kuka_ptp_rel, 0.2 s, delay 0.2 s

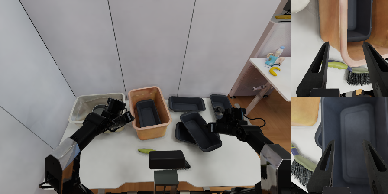R joints -4 84 -60 26 31 -1, 314 -264 158, 57 46 -68, 27 -89 -37, 41. L joints -29 95 -91 43 -2 -47, 330 140 208, 54 -36 -76, 14 -86 50, 49. Camera -83 43 815, 69 1 -72, -2 -100 -3

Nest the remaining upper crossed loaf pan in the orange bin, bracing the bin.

R: PTP_REL {A1 -5.33, A2 -0.28, A3 1.65, A4 0.14, A5 3.57, A6 -5.30}
R: GRIP(42.3)
L: PTP_REL {A1 0.08, A2 0.01, A3 -0.04, A4 0.04, A5 0.00, A6 0.01}
L: GRIP(50.0)
